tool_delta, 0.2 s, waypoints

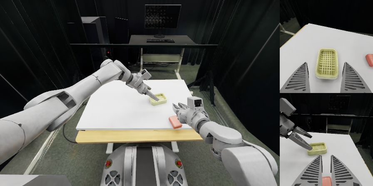R 213 485 446, -11 47 88, 99 -1 13, 28. L 97 533 595, 64 72 25, 36 0 -93, 113. Base. Camera 604, 0 66 75, 100 0 0

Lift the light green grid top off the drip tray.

R499499502500500500499 L502497504499500501500 B500500500
